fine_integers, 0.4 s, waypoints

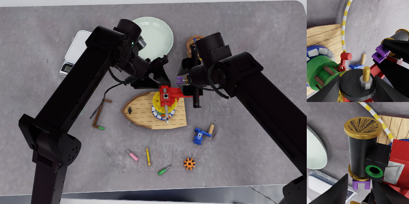R 426 -70 134, 28 42 -87, -95 -3 -32, 29. L 411 -16 135, -19 -71 -68, 6 -70 71, 39. Camera 148 13 748, 32 0 -95, 0 -100 0
42560,-7013,13351,-19471,17570,1038,2878,41072,-1596,13541,23284,-261,-2503,3942

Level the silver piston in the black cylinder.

42418,-7154,13303,-19474,17583,1042,2768,41056,-1585,13540,23291,-283,-2496,0
